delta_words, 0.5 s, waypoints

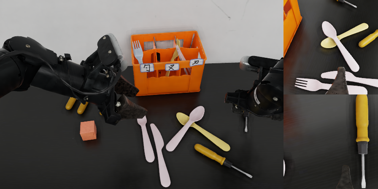R 248 484 366, 14 89 43, 96 -2 -27, 55. L -28 382 315, 74 65 16, 27 -7 -96, 56. Camera 557, -3 75 66, 100 4 0

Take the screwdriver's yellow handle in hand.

R right 6 down 22 away 4 tipnear 1 cw 1 close 8 L right 1 down 1 near 1 tipaway 0 open 1
